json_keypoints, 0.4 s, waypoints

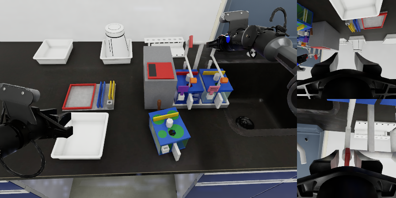R 609 -315 235, 81 1 -59, -7 100 -7, 30. L 268 210 234, 80 -29 -53, 31 95 -6, 37. Camera 2 -3 604, 66 -3 -75, -2 -100 3
{"right": {"points": [512.1, -316.9, 305.9, 610.4, -340.1, 236.3, 607.1, -290.3, 233.1]}, "left": {"points": [172.8, 244.8, 298.1, 277.2, 237.4, 232.8, 259.6, 182.8, 236.0]}}

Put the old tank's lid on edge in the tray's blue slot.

{"right": {"points": [409.9, -307.5, 331.7, 503.6, -331.3, 256.3, 501.3, -281.6, 254.2]}, "left": {"points": [202.6, 124.8, 229.1, 306.1, 80.1, 178.9, 271.7, 33.7, 182.5]}}
